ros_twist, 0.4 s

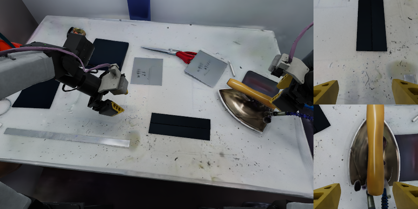R 326 -349 174, 26 29 -92, 83 -56 6, 57. L 324 106 121, -5 -71 -70, -100 8 0, 60. Camera 51 -10 600, 48 1 -88, 2 -100 0

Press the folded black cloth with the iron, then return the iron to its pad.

right_twist: {linear: {x: -0.001, y: 0.004, z: 0.001}, angular: {x: 0.01, y: 0.00, z: 0.01}}
right_gripper: {position: 0.058}
left_twist: {linear: {x: 0.000, y: -0.003, z: 0.001}, angular: {x: 0.00, y: 0.00, z: -0.01}}
left_gripper: {position: 0.060}
